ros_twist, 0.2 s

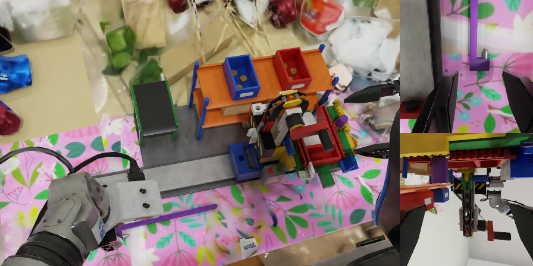R 241 -173 138, 24 90 -36, -97 26 0, 80. L 209 203 34, -1 -19 -98, -100 3 0, 42. Camera 20 194 715, 40 -21 -89, -28 -95 10

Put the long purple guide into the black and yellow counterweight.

right_twist: {linear: {x: 0.000, y: 0.000, z: 0.000}, angular: {x: 0.00, y: 0.00, z: 0.00}}
right_gripper: {position: 0.081}
left_twist: {linear: {x: 0.001, y: -0.001, z: -0.020}, angular: {x: 0.00, y: 0.00, z: 0.00}}
left_gripper: {position: 0.041}
